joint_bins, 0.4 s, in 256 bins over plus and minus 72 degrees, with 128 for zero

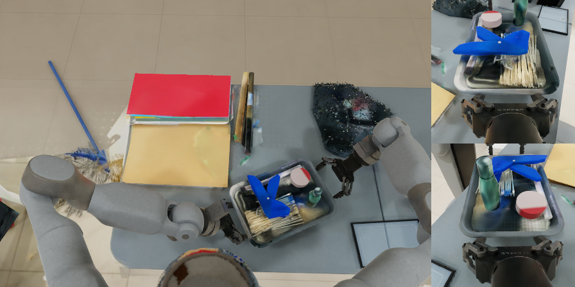R joints 9 39 -74 51 39 37 -85, 444 -353 78, -28 56 -78, 90 43 -2, 102. L joints -11 -55 89 -120 -89 22 -30, 322 -87 74, 24 -56 -79, -91 -42 1, 102. Camera -9 -12 1253, 46 2 -89, 3 -100 0

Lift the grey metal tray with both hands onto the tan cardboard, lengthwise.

136 126 120 132 133 127 127 254 124 129 125 124 123 131 127 255
